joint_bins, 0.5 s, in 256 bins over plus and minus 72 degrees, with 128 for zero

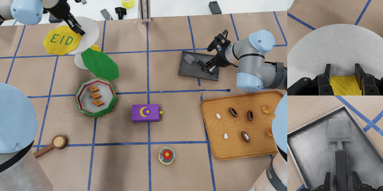R joints 77 -61 108 -152 -68 -58, 663 -286 31, 29 32 -90, 75 -67 0, 36. L joints -82 -126 -65 -72 76 66, 781 284 190, 13 -22 -97, -86 -51 0, 40. Camera 180 -19 796, 41 4 -91, -2 -100 -5

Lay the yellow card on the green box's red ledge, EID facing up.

128 120 126 139 127 128 175 132 129 135 115 121 126 92
